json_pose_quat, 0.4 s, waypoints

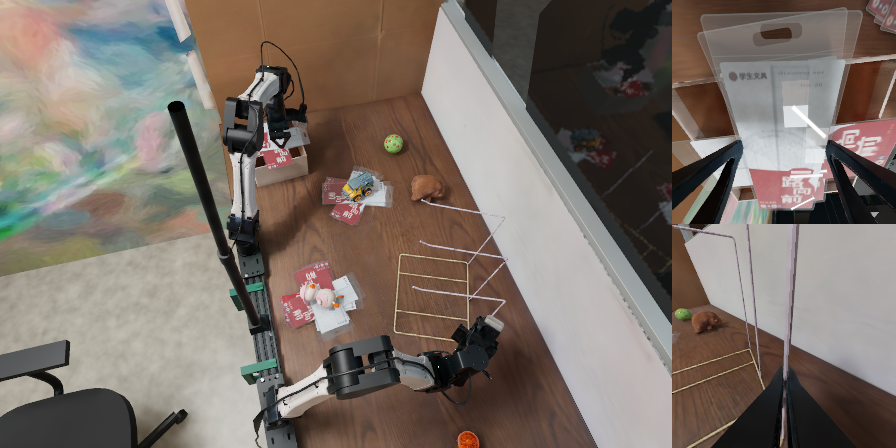R 568 -175 149, 78 61 -16, 62 -79 -2, 3. L 170 593 120, -2 -3 -100, -4 -100 3, 82. Camera 101 -458 1240, 13 51 -85, 97 -24 0
{"right": {"position": [0.568, -0.175, 0.149], "rotation": [0.219, -0.721, -0.242, -0.611], "gripper": 0.003}, "left": {"position": [0.170, 0.593, 0.120], "rotation": [0.016, 1.000, -0.022, -0.010], "gripper": 0.082}}

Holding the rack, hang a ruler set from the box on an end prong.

{"right": {"position": [0.568, -0.176, 0.149], "rotation": [0.218, -0.721, -0.245, -0.611], "gripper": 0.000}, "left": {"position": [0.173, 0.569, 0.175], "rotation": [0.008, 1.000, -0.020, -0.005], "gripper": 0.072}}
